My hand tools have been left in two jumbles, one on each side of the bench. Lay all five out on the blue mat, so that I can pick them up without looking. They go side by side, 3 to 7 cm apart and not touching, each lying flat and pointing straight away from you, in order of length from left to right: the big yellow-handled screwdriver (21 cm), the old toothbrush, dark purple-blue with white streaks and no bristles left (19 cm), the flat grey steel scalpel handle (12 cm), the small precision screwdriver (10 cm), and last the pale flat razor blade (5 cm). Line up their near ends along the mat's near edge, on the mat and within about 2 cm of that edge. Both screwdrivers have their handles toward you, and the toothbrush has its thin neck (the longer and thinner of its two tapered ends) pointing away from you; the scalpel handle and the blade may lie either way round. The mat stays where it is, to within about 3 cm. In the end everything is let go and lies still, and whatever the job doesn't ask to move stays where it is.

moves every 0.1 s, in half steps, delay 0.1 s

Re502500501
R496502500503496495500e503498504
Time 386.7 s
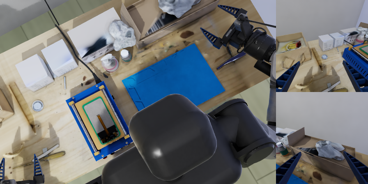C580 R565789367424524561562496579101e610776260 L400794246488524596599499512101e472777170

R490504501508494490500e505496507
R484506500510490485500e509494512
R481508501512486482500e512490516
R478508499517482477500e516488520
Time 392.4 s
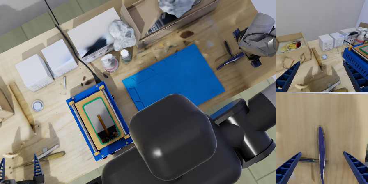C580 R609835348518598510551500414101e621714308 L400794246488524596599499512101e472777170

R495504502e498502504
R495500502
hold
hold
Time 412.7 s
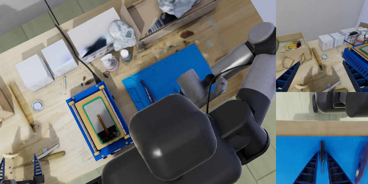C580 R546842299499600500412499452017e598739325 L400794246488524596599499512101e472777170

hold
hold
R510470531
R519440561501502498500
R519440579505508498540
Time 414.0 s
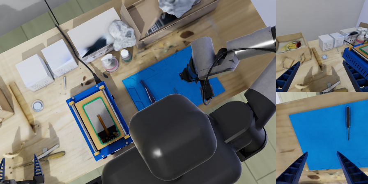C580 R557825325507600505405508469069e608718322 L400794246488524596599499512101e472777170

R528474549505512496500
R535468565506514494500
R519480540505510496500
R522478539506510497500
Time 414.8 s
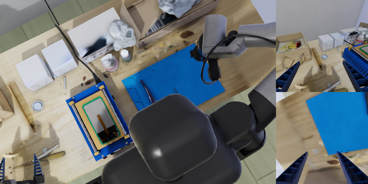C580 R569816342514599508402515485069e612711317 L400794246488524596599499512101e472777170

R557450554508518493500
R542462544506514494500
R511486517
hold
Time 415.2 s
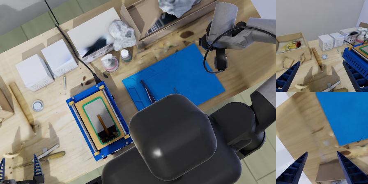C580 R576810348518598510402519494069e614708315 L400794246488524596599499512101e472777170

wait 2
L501500503e498500499
L502502508499506506500e493500501
L507502520495512513500e487500499
L511504529495516518500e478498499
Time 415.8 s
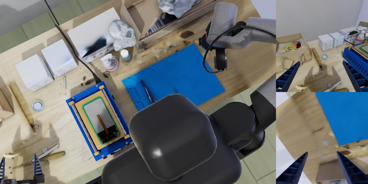C580 R576810349518598510402519493069e614708315 L401795248491525596600504509101e470777170

L516504538494522524500e472498501
L517506544491526529500e465498501
L523506549490532535500e458496502
L528508552491536538500e455494503
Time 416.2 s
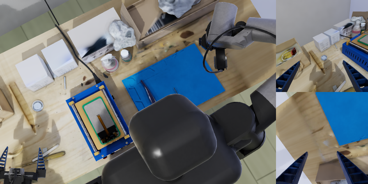C580 R576810349518598510402519493069e614708315 L405796257505531595595528486101e463776170

L532510554492540544500e450492504
L535512553492544548500e446490507
L537514552493548551500e441488509
L539518549493552555500e438484509
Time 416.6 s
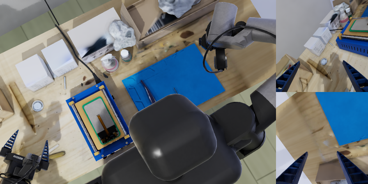C580 R576810349518598510402519493069e614708315 L411799266520540590574554460101e453774171

L540520543493554555500e439482512
L542522536493558558500e438478514
L541526529495562559500e438474514
L539530521497564560500e439472515
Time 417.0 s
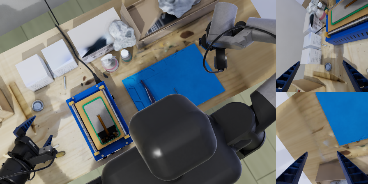C580 R576810349518598510402519493069e614708315 L419803274534555576524573436101e441770173

L536532513498566558500e441468516
L531532506498568558500e443464517
L524532497498568558500e445462518
L516532491497568555500e447458517
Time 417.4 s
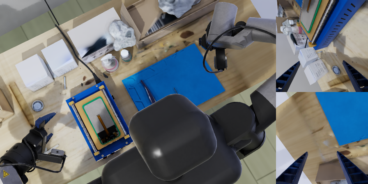C580 R576810349518598510402519493069e614708315 L425811275539574554453567442101e428762177

L510534482496570553500e450456521
L501532478496570548500e453454520
L495530472496568545500e458454518
L489528466494568545500e462452516
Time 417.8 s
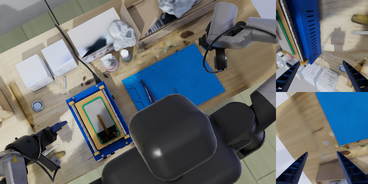C580 R576810349518598510402519493069e614708315 L425817270533587536415544471101e420754180

L483524464494566540500e466452516
L477522462491562536500e469452515
L471518461491558534500e473454515
L471514461490556531500e477456513
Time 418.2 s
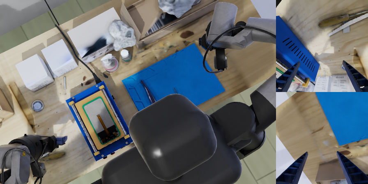C580 R576810349518598510402519493069e614708315 L421822263521596518403518513101e414745183

L468510462490552526500e481458510
L470506463490548522500e484462509
L468504467491540520500e487464507
L472502471490534518500e490468506
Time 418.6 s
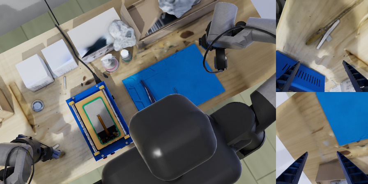C580 R576810349518598510402519493069e614708315 L415823255508599507411504545101e410737185

L476500473491530513500e492474507
L480500478492524510500e495480504
L485500482495516509500e496484503
L491500491497510505500e497490501
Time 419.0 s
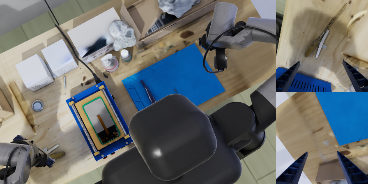C580 R576810349518598510402519493069e614708315 L410823251501600501420500560101e409733186

L497500496e499496502
hold
hold
hold
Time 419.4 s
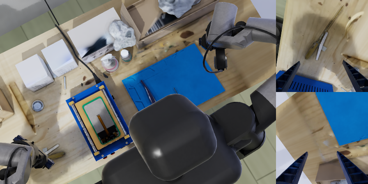C580 R576810349518598510402519493069e614708315 L410823250500600500421500561101e409734187

hold
L509516505500512500500e502518505
L530550516500538500500e504554518
L555574528498558499500e507580533
L555562528499550497500e507568533
L529528518501522498500e504532518
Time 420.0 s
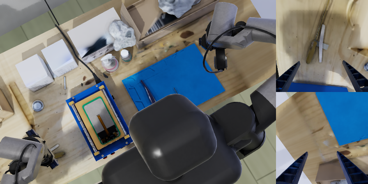C580 R576810349518598510402519493069e614708315 L418835254500600500445500584101e410742190

L506506506
hold
hold
hold
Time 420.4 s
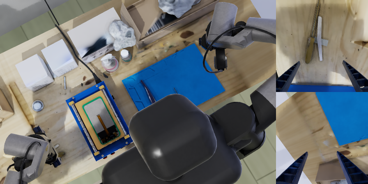C580 R576810349518598510402519493069e614708315 L419835255500600500447500585101e410745191

L501504498500500500460
L499506497500500500460
L497508496500500500460
L497510496500500500460e491480509
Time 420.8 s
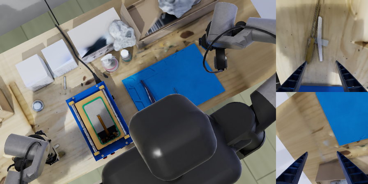C580 R576810349518598510402519493069e614708315 L418836255499600500447500585056e410744192

L497510496500500500466e488476509
L493504496500500500483
L496504498
L498508499
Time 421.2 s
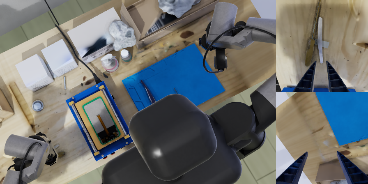C580 R576810349518598510402519493069e614708315 L418837254500600501447499585023e409742192

L498510499
L500510500e495496509
L500510500e494492511
L498508499
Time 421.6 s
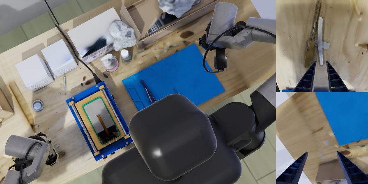C580 R576810349518598510402519493069e614708315 L418839254500600500447500585023e409742193

L498508499
L497508501
L501510503
L501510503
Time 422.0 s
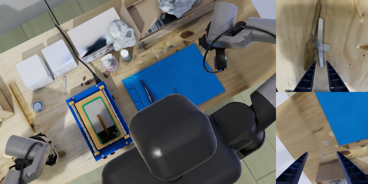C580 R576810349518598510402519493069e614708315 L418841254500600500447500585023e409742194

L501508503
L499508502
L502508501
L502508501e496498507
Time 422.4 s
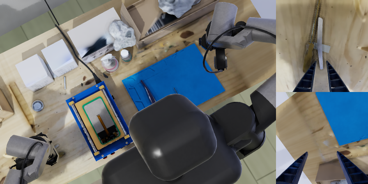C580 R576810349518598510402519493069e614708315 L418843254500600500447500585023e409743194

L502508501e496496507
L496506500
L496506500
L497508501
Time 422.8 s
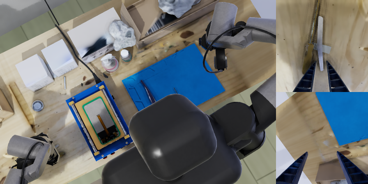C580 R576810349518598510402519493069e614708315 L418844254500600500447500585023e409743195

L501508503
L500500500
hold
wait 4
L500500500500500500478
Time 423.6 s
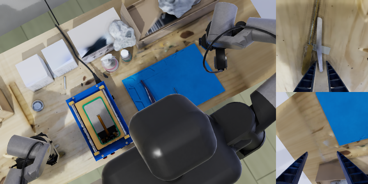C580 R576810349518598510402519493069e614708315 L418844254500600500447500585015e409743195

L500500500500500500478
L500500500500500500490
L500500500500500500492
L500500500500500500492
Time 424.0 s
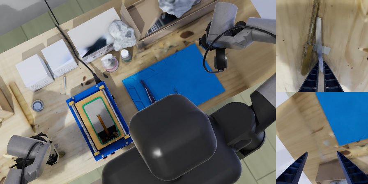C580 R576810349518598510402519493069e614708315 L418844254500600500447500585008e408742195

L500500500500500500492
L507456504
L516412509
L526394523503496499492
L538398530505490498492
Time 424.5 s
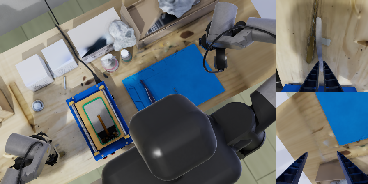C580 R576810349518598510402519493069e614708315 L421831255501600500445501583008e407736195

L552406538509482496492
L559412539510476494492
L566418543509476491492e491466525
L566422545511476492492e491470534
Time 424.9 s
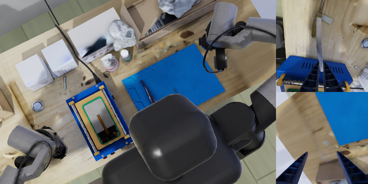C580 R576810349518598510402519493069e614708315 L434813263506600506431500572008e405730198

L570426547511476492492
L576430544511478492492
L581434551511478492492
L583436552511476492492e495496579
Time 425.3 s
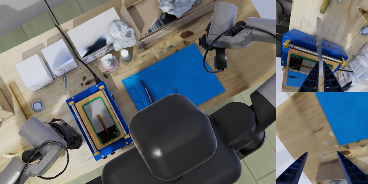C580 R576810349518598510402519493069e614708315 L451798273510598515416500555008e404729207

L550460534507488495492e497484551
L515486510
hold
hold
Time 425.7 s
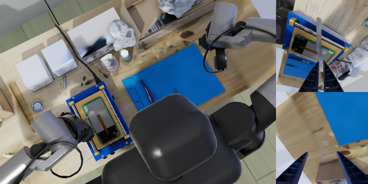C580 R576810349518598510402519493069e614708315 L455794276511598518415500553008e403729214

hold
L503500504e501502503
L510502510500496496492e501506510
L521504520502490492492e502510517
L533508532502484488492e503516527
L544510540501482482492e505520537
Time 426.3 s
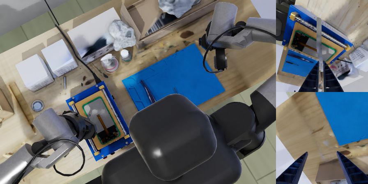C580 R576810349518598510402519493069e614708315 L459795279515597519412505547008e404731217

L554510548500478479492e507522545
L561512551498476478492e511524554
L570516555495474477492e516524563
L578518554493472476492e522522569
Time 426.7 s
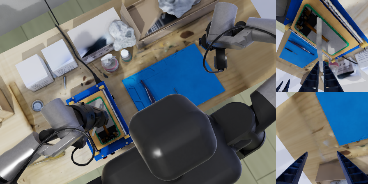C580 R576810349518598510402519493069e614708315 L472798289527594520407520529008e406735228

L585520553492474477492e526520573
L589524549489474478492e532516579
L592528544487474482492e540512581
L593532539485474485492e546508582
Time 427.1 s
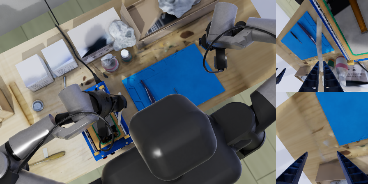C580 R576810349518598510402519493069e614708315 L489803299537591520407537507008e413739243

L592536532484476487492e552504581
L589540526485476490493e556500576
L583544518487478495492e560496574
L578546515488480498492e566492570
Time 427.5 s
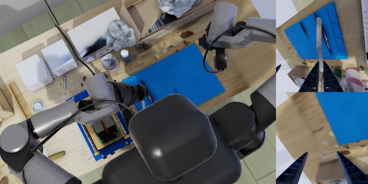C580 R576810349518598510402519493069e614708315 L510813305541590517412544482008e425739260

L569548511488480500492e567490564
L560550508489482503492e568488555
L552548506493484505492e565488547
L540546506495486504493e562486541
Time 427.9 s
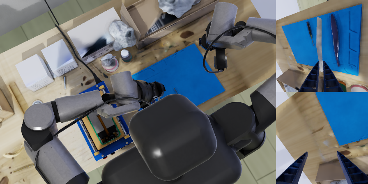C580 R576810349518598510402519493069e614708315 L521821306538591516415541467008e437737270

L532542504497488505492e557486533
L524538506499488506492e552488526
L520530504500492504492e546490521
L513524505500494504492e537492516
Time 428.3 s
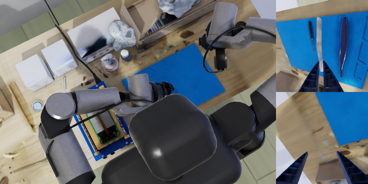C580 R576810349518598510402519493069e614708315 L526830307533593517417537459008e448735276

L508518507500496504493e528494511
L505510503e517496507
L502504501e505498503
hold
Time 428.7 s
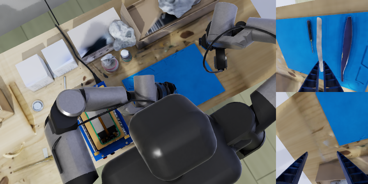C580 R576810349518598510402519493069e614708315 L527832307531593517417536458008e451735277

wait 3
L502510501
L502522501
L500530500
L498532499
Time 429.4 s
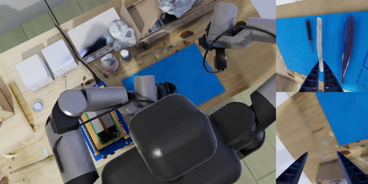C580 R576810349518598510402519493069e614708315 L527835308532593517417536458008e452737277

L499532497e497538489
L501524498e495538488
L504520497
L502520501
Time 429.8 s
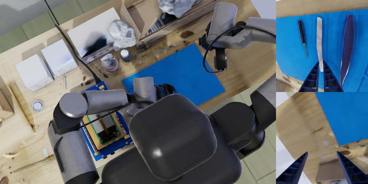C580 R576810349518598510402519493069e614708315 L527841308532593517417536458008e452743276

L500514500500498500514
L500506500500498500510
L501500498500500500507
hold
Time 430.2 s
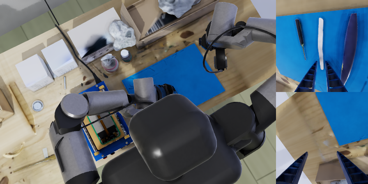C580 R576810349518598510402519493069e614708315 L527842308532593518417536457018e452744275

hold
hold
L473460495
L446420491
L424408488498492504524
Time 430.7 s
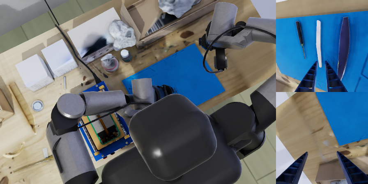C580 R576810349518598510402519493069e614708315 L522835306531593517417536457018e447739274

L418416475496488507524
L414424466492484510514
L410428464492482511500
L409430462492482511500
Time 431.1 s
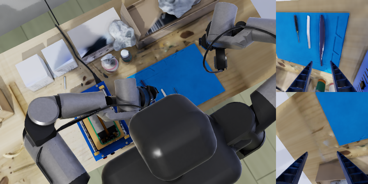C580 R576810349518598510402519493070e614708315 L504819299523596515420527446041e433724269

L410432460492482511500
L411434458492482511500
L411434458492480510500e447446439
L410434455492480510500e449448431
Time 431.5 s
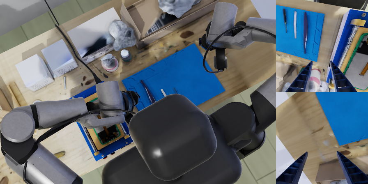C580 R576810349518598510402519493070e614708315 L486806290514599510427517434041e423712259

L410434455492480511500
L412432456492482511500
L414430457492482511500
L416428458492482511500
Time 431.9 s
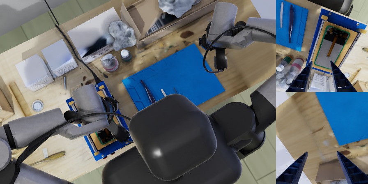C580 R576810349518598510402519493070e614708315 L467793279505600503435506424041e415702244

L417424459492482510500
L452452479497488505500
L488484498
hold
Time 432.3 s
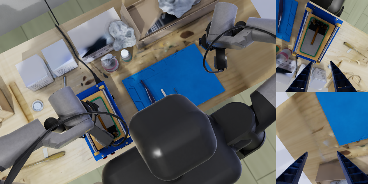C580 R576810349518598510402519493070e614708315 L457784274500600500442500419041e412696233

hold
L494510503501492498500e497504496
L474540511503474495500e487520486
L442582514503450490500e476538469
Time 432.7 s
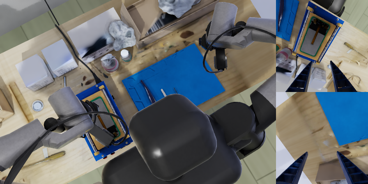C580 R576810349518598510402519493070e614708315 L455787276501600502448503415041e410699231

L410622498502430492500e470552454
L383648463500422496500e471556441
L374662417495424497500e475554429
L376656377490430501500e481546426
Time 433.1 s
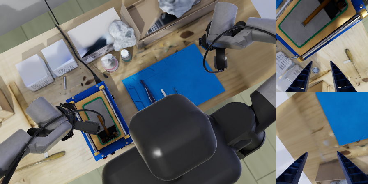C580 R576810349518598510402519493070e614708315 L434814271504600506498506400041e406708221

L397634355489444503500e490536431
L427600362489460503500e495524443
L458558402492476502500e499512465
L485522457497490501500e499504486
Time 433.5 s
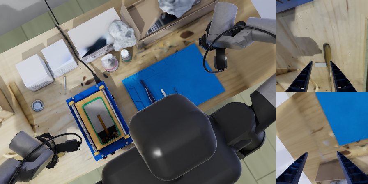C580 R576810349518598510402519493070e614708315 L418835246500600500527500404041e404713211

L496504491
hold
hold
hold
L501512498500494500490
